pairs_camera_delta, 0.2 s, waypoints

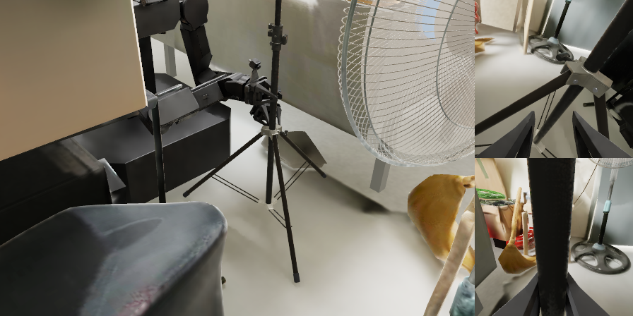R 125 -194 1442, 77 35 -53, -64 44 -63, 21. L 127 -117 1605, 30 73 -62, -86 -8 -51, 42. Camera 394, 0 -83 -56

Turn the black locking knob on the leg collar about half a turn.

R: position x=+0 y=-6 z=-4 rotation rx=-0.2 ry=-0.1 rz=+0.1 grip=-21 | L: position x=-1 y=-2 z=-2 rotation rx=-1.0 ry=-0.6 rz=+1.8 grip=+1
